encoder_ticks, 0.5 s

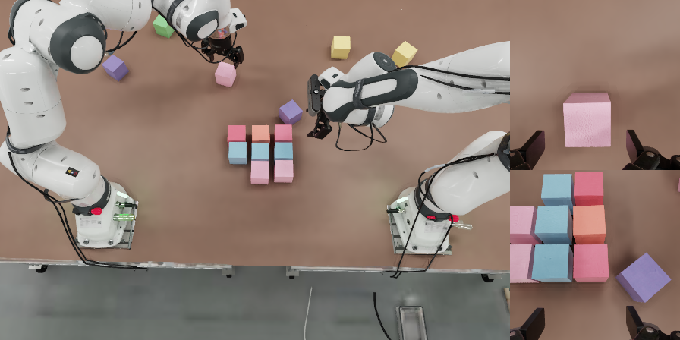R joints 42 -10 15 -159 58 162 -87, 245 -158 131, -1 40 -92, 100 1 0, 85. L joints -22 28 -17 -108 12 136 -28, 504 140 94, 0 0 -100, -30 -95 0, 86. Camera -311 4 1156, 35 1 -94, 2 -100 -1
2529,1933,2218,242,2709,3896,1062,85,1793,2371,1854,822,2183,3590,1729,86

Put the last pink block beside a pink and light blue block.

2529,1933,2218,242,2709,3896,1062,86,1786,2400,1866,816,2192,3623,1723,86
